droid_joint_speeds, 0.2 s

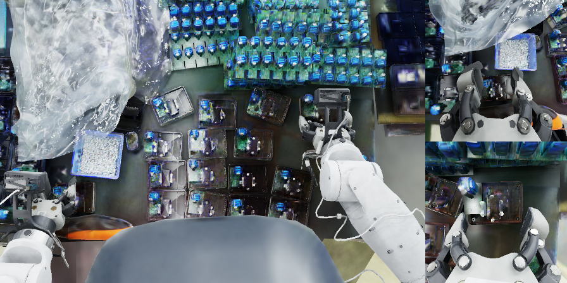R joints -94 -45 73 -119 -53 36 45, 404 -292 53, 68 -5 -73, -7 -100 0, 96. L joints 135 -74 -105 -137 67 -5 -32, 288 309 115, 79 -9 -61, -11 -99 1, 46. Camera 189 -17 1010, 18 -1 -98, -7 -100 0

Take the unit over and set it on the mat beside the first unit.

[0.03, 0.22, 0.05, -0.42, 0.03, 0.02, 0.35, 0.53, -0.15, 0.05, 0.22, -0.03, 0.12, 0.01, -0.05, 0.62]
